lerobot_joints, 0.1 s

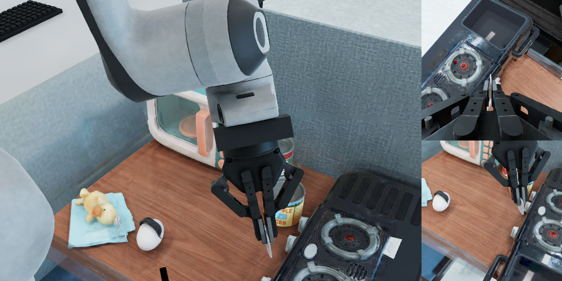R joints -7 -2 -5 -156 -41 135 118, 317 -143 113, -26 -41 -87, -66 74 -15, 3. Camera -112 -348 613, 66 45 -60, 57 -82 0
{"j1.pos": -6.7, "j2.pos": -2.3, "j3.pos": -5.2, "j4.pos": -156.0, "j5.pos": -40.5, "j6.pos": 134.9, "j7.pos": 117.5, "grip.pos": 4}

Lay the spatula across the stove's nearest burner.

{"j1.pos": -8.2, "j2.pos": -1.9, "j3.pos": -5.3, "j4.pos": -156.8, "j5.pos": -52.2, "j6.pos": 131.4, "j7.pos": 133.6, "grip.pos": 0}
